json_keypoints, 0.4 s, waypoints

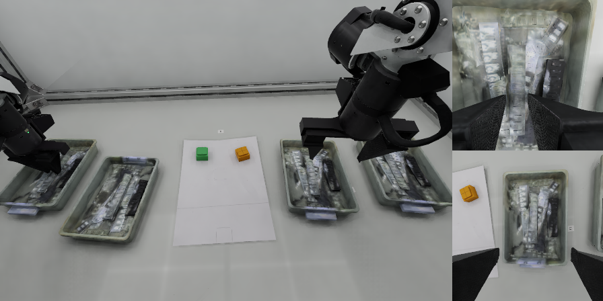R 302 -225 148, 17 -2 -99, -11 -99 0, 88. L 389 418 33, 0 0 -100, -9 -100 0, 29. Camera 35 -21 456, 69 0 -73, -3 -100 -3
{"right": {"points": [281.8, -222.6, 265.9, 308.0, -171.2, 147.8, 296.7, -278.1, 147.7]}, "left": {"points": [388.5, 417.4, 153.1, 386.8, 393.4, 33.0, 391.0, 442.2, 33.2]}}

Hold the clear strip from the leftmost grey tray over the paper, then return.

{"right": {"points": [282.8, -222.8, 265.4, 309.1, -171.4, 147.3, 297.8, -278.4, 147.1]}, "left": {"points": [387.8, 418.5, 193.1, 384.9, 375.5, 73.3, 392.9, 460.2, 72.9]}}
